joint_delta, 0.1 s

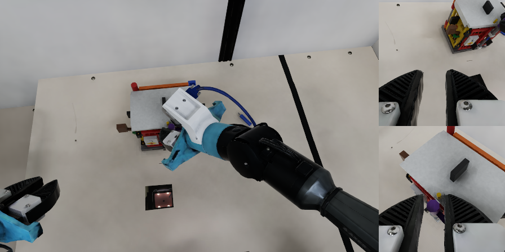R joints 33 89 -62 17 23 -23, 359 -14 161, 52 49 -70, 69 -72 1, 23. L joints 25 52 -39 -50 62 58, 253 231 199, 65 -44 -62, -36 -90 26, 23. Camera 119 -21 686, 41 -5 -91, -13 -99 0

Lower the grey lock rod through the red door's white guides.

R501497501503489498503
